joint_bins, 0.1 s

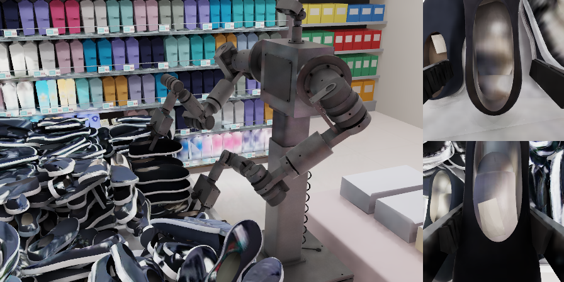R joints 143 -97 -97 -80 -18 111 16, 570 -161 370, 46 1 -89, 0 -100 -1, 52. L joints 42 90 9 -70 -23 81 -102, 433 54 101, 48 -1 -88, -2 -100 0, 90. Camera 943 1675 1068, -32 -88 -34, -94 34 0

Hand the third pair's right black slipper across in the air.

127 129 127 128 129 127 129 31 129 129 129 132 128 125 128 217
